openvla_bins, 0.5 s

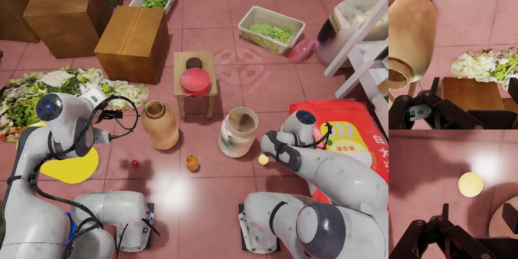R 391 108 1026, 1 45 89, -100 6 -2, 72. L -351 -56 844, 2 0 100, -100 -2 2, 88. Camera 1107, -2 -46 -89

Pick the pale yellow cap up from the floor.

121 141 149 118 127 127 209 128 128 128 128 128 128 255
